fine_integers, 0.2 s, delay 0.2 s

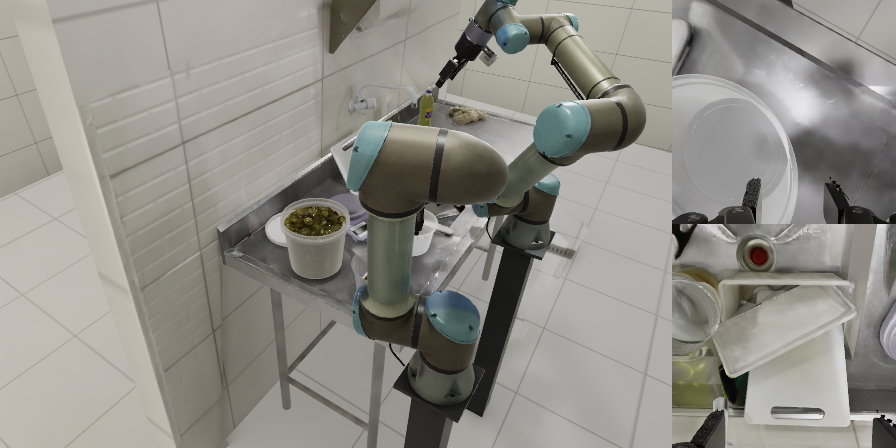R 371 -396 418, 47 -2 -88, 1 100 -2, 88. L 252 -14 126, 7 -14 -99, -49 86 -16, 41. Camera -193 1052 951, 45 -67 -58, -83 -56 0
37131,-39588,41834,76,26494,-244,8759,25171,-1374,12621,-8000,29942,-2378,4057

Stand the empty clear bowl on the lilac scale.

37131,-39588,41837,76,26494,-245,8760,25556,-2121,7041,-8008,29947,-2343,3596
